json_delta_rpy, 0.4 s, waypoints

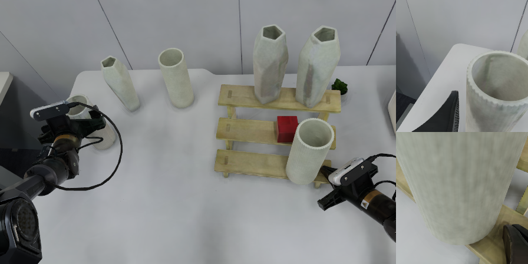R 344 -190 65, 71 51 -49, 60 -80 2, 0. L 434 456 201, 86 29 -43, 33 -95 0, 97. Camera 5 -2 862, 49 17 -86, 8 -99 -14

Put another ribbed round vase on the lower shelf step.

{"right": {"position": {"x": -13.0, "y": -8.7, "z": -25.3}, "rotation": {"roll": -2.6, "pitch": 5.5, "yaw": -1.0}}, "left": {"position": {"x": 28.5, "y": 13.7, "z": -41.2}, "rotation": {"roll": -0.5, "pitch": 2.1, "yaw": 0.2}}}
